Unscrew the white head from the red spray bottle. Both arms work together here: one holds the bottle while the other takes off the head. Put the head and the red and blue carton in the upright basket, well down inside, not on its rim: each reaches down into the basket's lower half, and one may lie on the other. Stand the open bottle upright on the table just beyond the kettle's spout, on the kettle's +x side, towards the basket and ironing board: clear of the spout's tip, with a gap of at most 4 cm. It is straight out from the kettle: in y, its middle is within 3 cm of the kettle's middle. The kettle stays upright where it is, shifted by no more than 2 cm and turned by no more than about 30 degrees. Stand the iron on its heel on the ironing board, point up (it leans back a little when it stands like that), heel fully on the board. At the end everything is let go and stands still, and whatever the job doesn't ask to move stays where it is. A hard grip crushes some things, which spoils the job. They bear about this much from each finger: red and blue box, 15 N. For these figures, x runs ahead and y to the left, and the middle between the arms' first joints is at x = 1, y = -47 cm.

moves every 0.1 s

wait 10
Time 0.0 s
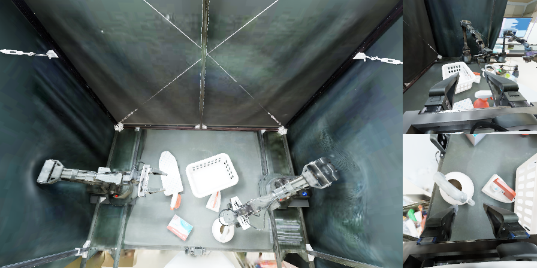C564 R547767253462591481465505594063 L465723291600501497497492400063

R501498500 L503502495503502502500
R502495500 L506503491506504505500
R503487499 L514506480516509511500
R504480499500499501500 L521506471524513514500
R501474501504493500500 L526510462535519518495
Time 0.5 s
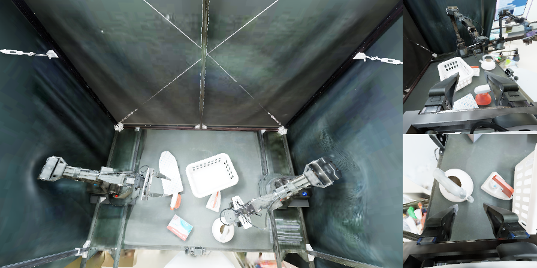C564 R549765255465592483464504593063 L470728283597519487484513402062

R497471503507487500500 L530514458542523521495
R489475508513478497490 L531517456545527521492
R482480514517473495490 L531520455544530521493
R475489519521467491486 L528521450539531520492
R471495521522463489491 L525524447537532520494
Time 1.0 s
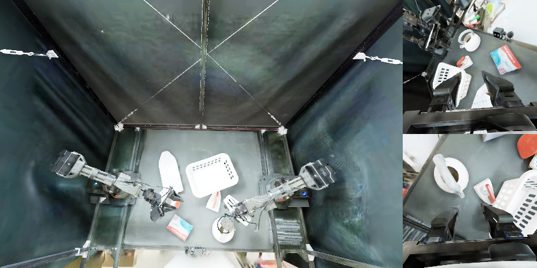C564 R544759261479598496428488568048 L483741264573564477435556448050

R470497523521461486487 L520526447535533521493
R470497523519461485491 L517529451533532523500
R474497521515467486490 L513533465530531526500
R477497518512472487494 L511536476528529528500
R483496511507481491495 L507537493524527531500
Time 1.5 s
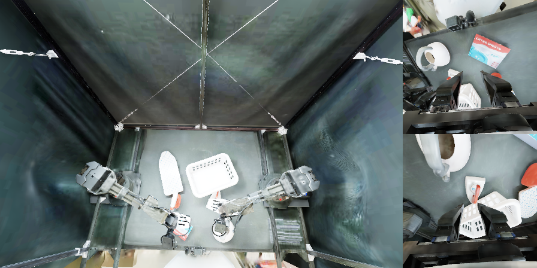C564 R534760270498599515402496520033 L488758248534594490407535512045

R488495506504488495500 L505537503521525534500
R493495502502494498500 L502530510515521532500
R495494500 L502523516511516529500
R496494499 L502511514505510520495
R496493499 L503503511502506512495
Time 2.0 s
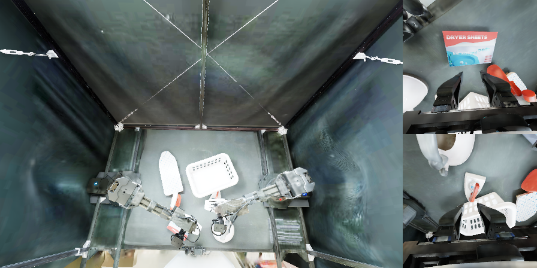C564 R532760272503598519400501509031 L488776252484598511414480547042

R496493498 L504495504500502505500
R497494498 L504491502
R497494499 L504488500
R497494498 L504487500498500497500
R497494498 L504488501498499497500
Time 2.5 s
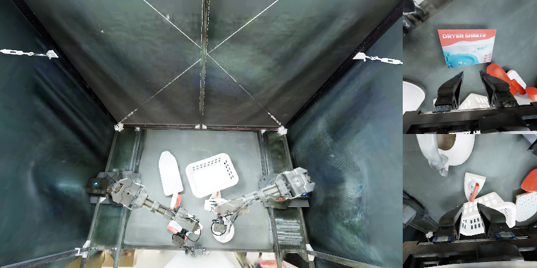C564 R532760272503598519400501509031 L488778252480597513416476548041

R497494499 L504488501498499497500
R498495499 L504488501
R499496499 L503488501
R499497499 L503488501
R499497499 L503488501
R499498499 L503488501
R499498499 L503488501
R499497499 L503488501
R499497499 L503488501
L503488501
R500498500 L503488501
R500498499 L503488500
L502488500
R500498499 L503488500
L503488501
L503488501
L503488500
L502488500
L502488500
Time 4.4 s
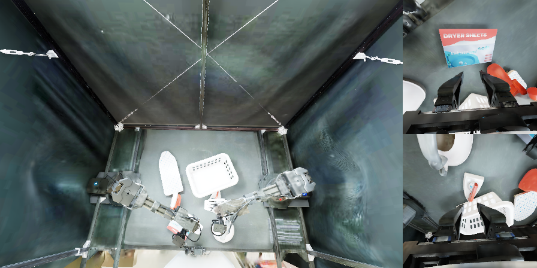C564 R531759272502598519400500509031 L488778252480597512416477548041

L502488500
L503488500
L503488500
L503489500
L502493501
L502494500
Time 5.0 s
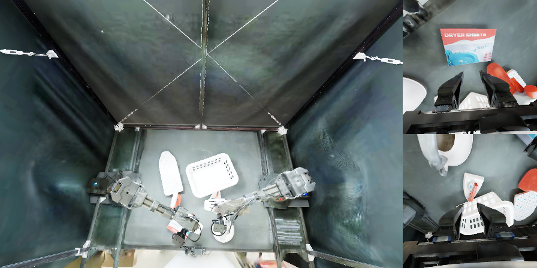C564 R531758272502598519400500509031 L488776252481597511415478548041

L502494500
L501498500
L501503500
L500515501
L497526502
R498503500500503500500 L492527497
R498506499500505500500 L488524491
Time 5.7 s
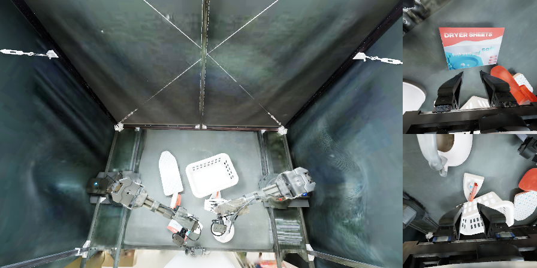C564 R531758272502598518401500510031 L489781252483598510415481549041

R495515498500510500500 L483515478501502502500
R492523497500514499500 L478510467501506502500
R491529497500515499500 L474507462501508502500
R492531499500514499500 L473506461501508502500
R495531502500509499500 L474505465501508501500
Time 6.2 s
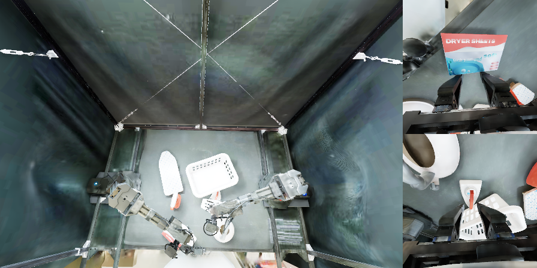C564 R528767270504598517404499530031 L481784238484598512419480556041

R498530503500505499500 L475506468501507501500
R501524504 L477505473501506501500
R504520505 L479505478501504501500
R504514504 L484505486502502502500
R505510503 L488504490
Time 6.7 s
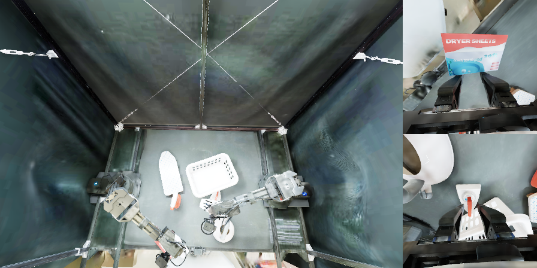C564 R527773271504599516405498532031 L473785228484598513424480562041

R505508503501501498470 L493501495
R505507503501500498470 L497496497
R504507503501501498484 L499483497500500499500
R504507503501501498491 L501471496499499497500
R504503501501500498491 L501451493498497492500
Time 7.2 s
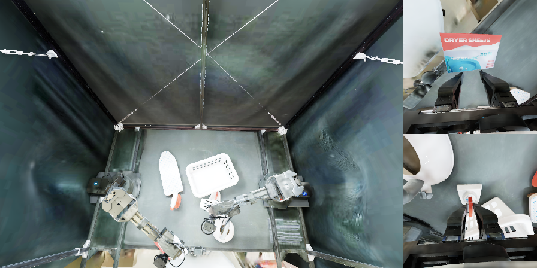C564 R527774271504599516405498532010 L472779228484598514423479560041

R503500500501501498491 L500437491498495488500
R506497498501510498491 L497430488497493482500
R508494497501519499491 L494430485496491478500
R514496497500533499491 L491443483496488472506
R519498499500542500491 L489458483497485468506
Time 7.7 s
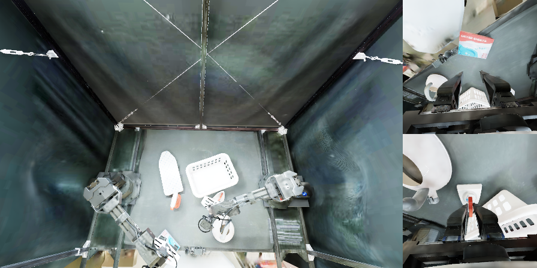C564 R531773270510598515420499559010 L471753224513599510412507546044

R523498500500547500491 L487479481496484464507
R525498503500550499491 L487493480495484461500
R526499504500550499491 L487501478494485460506
R526500504500550499491 L487504477495486460500
R526501503500548499491 L488507476495486460506
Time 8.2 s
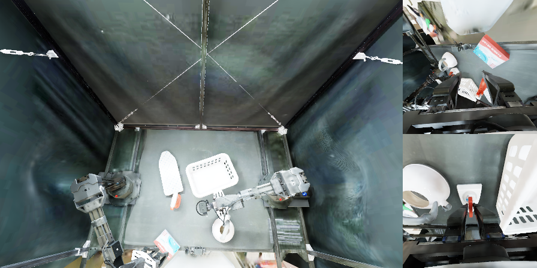C564 R541772270517598504487499599010 L465750215562577514422560515053

R524502503499547500491 L488512476497486460500
R520506503500535500491 L489524477497487462505
R515510503500525499491 L489534478497488464500
R510511502500512499491 L491548482498491470500
R506510502500505499491 L492558484499492475500
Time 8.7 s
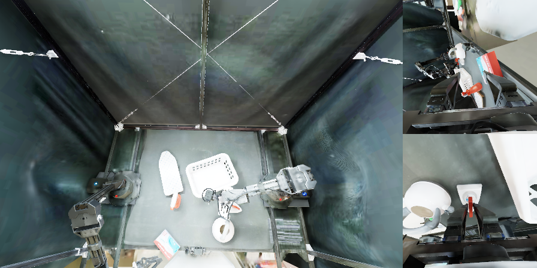C564 R546774270516599495529500596010 L460765207587539529460592497058

R505508502 L494555486498494480500
R504508501 L495551489498496483500
R504508502501501498530 L496536492498498487500
R504508502500501498530 L496524494499500491500
R505508502501501498523 L497510495499501494500
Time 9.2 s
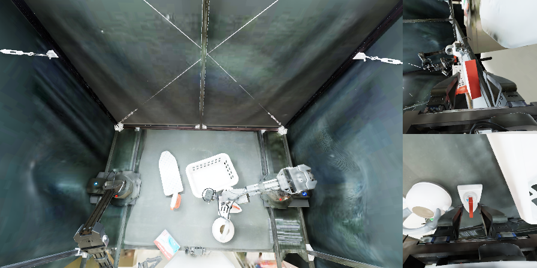C564 R546774270515599495530501595036 L458783205591523535477597494058

R505507502501501498505 L498503495499501497500
R505507503 L499499495499501497500
R505506502 L499499496498501498500
R505506503 L499499496
R505506502 L499499496
R505506503 L499499496
R505506502 L499499496
R505506502 L499499496
R505506503 L499499496
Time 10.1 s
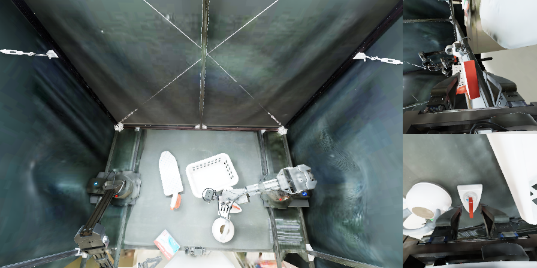C564 R546774270515599495530501595039 L458784204591523535478597493058

R505506503 L499499496
R505506502 L498499497
R505506503 L499500498
R505506502 L499500499
R505506502
R505506503
R505506503
R505506503
R504506502
R504506502
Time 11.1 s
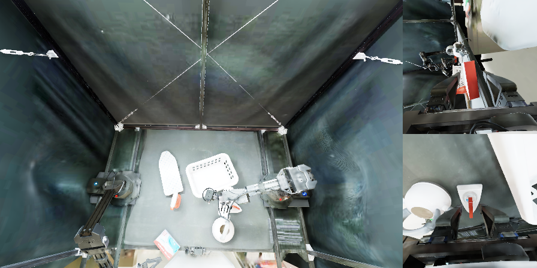C564 R546774270515599495530500595039 L458784203592522534479598492058

R504505502
R503504501
R503505502
R504505502
R503505501
R502503501500500499500 L508499505
R501501501501500501500 L517498509
R502502501502500503500 L527500513
R504503501503500504500 L534500516
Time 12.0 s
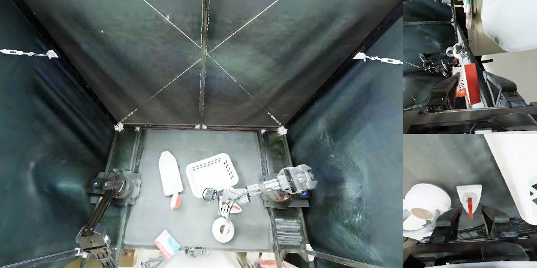C564 R546775270513599496532500595039 L463784205592521533480598493058

R505503500504499509500 L529499514500499500495
R507503499506498513500 L521498511500499500495
R506502499508498518500 L510498506500500500492
R507502499509497522500 L505497505500499500492
R506501499510496524500 L503497504500499500492
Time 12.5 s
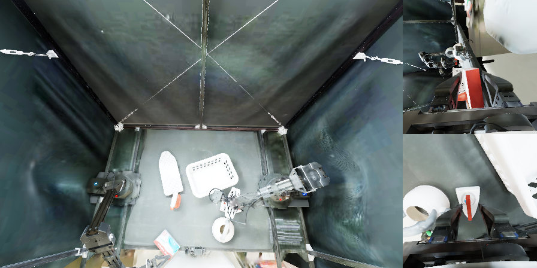C564 R548775271487599506533499594039 L469785207592521533480598493047

R506501499510496525500 L503496505500499500492
R507501499510496525500 L503495505500499500492
R506502498510495524500 L503494505500499500492
R506503497510495522500 L503493505500499500492
R506504498511495521500 L503491505500499500492
